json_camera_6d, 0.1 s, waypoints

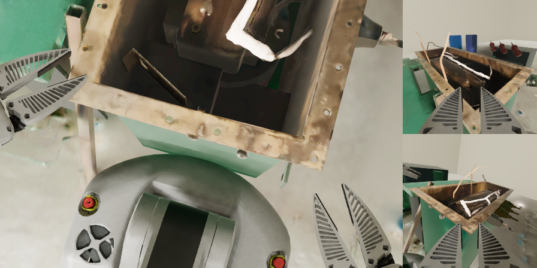R 191 94 750, -26 -84 48, 92 -37 -14, 35. L -195 -97 768, 77 -47 42, 56 82 -11, 38. Camera 1119, 0 -16 -99
{"right": {"position": [0.191, 0.094, 0.750], "rotation": [-0.292, -0.410, -0.864, 0.920, -0.367, -0.137], "gripper": 0.035}, "left": {"position": [-0.195, -0.097, 0.768], "rotation": [0.293, -0.323, -0.900, 0.561, 0.820, -0.112], "gripper": 0.038}}

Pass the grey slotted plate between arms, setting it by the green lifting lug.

{"right": {"position": [0.184, 0.067, 0.734], "rotation": [-0.395, -0.409, -0.823, 0.864, -0.471, -0.180], "gripper": 0.036}, "left": {"position": [-0.165, -0.122, 0.764], "rotation": [0.437, -0.267, -0.859, 0.478, 0.878, -0.031], "gripper": 0.040}}
